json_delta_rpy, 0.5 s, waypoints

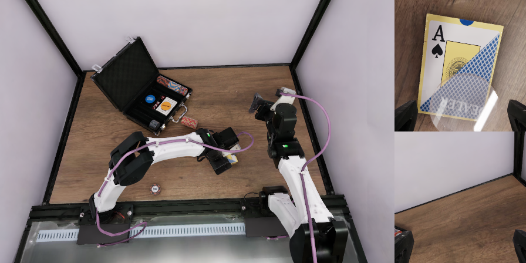R 330 -310 260, 97 -7 -25, -14 -95 -29, 89. L 194 -139 36, 12 -26 -96, -92 -40 0, 80. Camera -162 -44 923, 49 -1 -87, -4 -100 -1

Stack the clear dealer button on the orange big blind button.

{"right": {"position": {"x": 0.1, "y": 0.0, "z": 0.3}}, "left": {"position": {"x": -1.1, "y": 0.4, "z": -0.8}, "rotation": {"roll": -0.6, "pitch": -0.1, "yaw": 0.2}, "grip": 0.54}}
